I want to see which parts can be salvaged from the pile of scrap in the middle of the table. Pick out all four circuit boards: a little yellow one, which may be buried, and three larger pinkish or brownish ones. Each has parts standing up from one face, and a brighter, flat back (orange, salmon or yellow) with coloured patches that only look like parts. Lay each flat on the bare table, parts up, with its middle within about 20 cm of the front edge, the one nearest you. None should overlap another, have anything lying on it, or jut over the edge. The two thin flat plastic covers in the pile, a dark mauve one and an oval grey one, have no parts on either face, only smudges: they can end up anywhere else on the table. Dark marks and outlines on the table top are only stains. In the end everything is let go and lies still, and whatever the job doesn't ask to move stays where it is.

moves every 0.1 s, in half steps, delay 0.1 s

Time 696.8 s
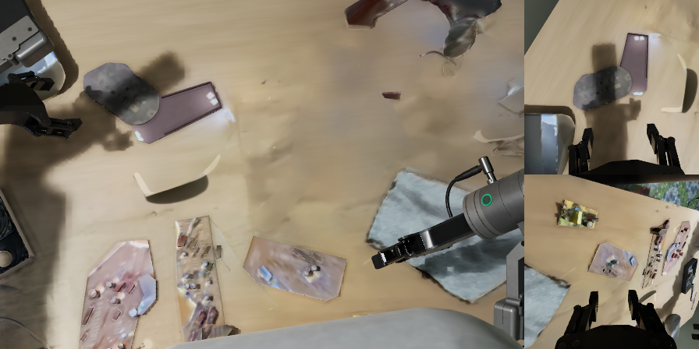C574 R541699276441579481425438476037e634612243 L432696333546582534559500419067e392628232

hold
hold
hold
hold
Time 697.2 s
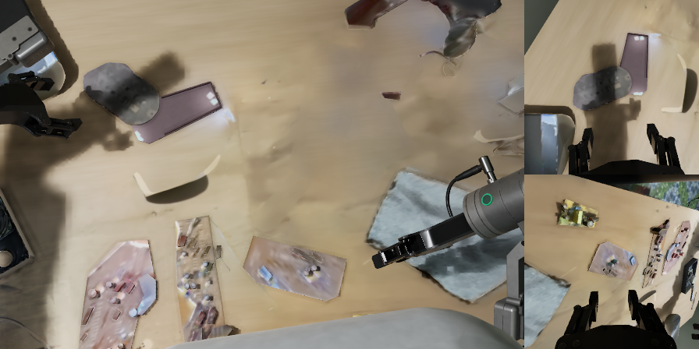C574 R541699276441579481425438475037e634612243 L432696333546582534559500419067e392628232

hold
hold
hold
hold
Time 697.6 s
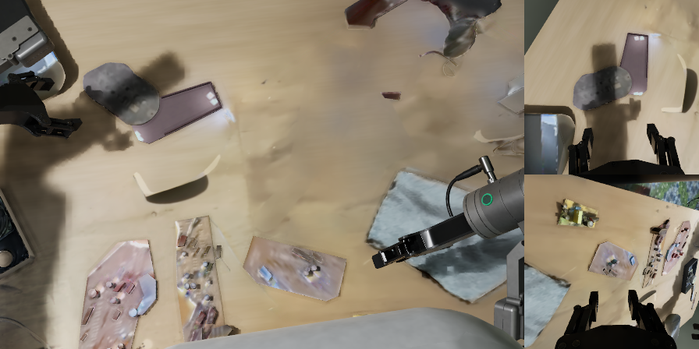C574 R541699276441579481425438475037e634612243 L432696333546582534559500419067e392628232

done
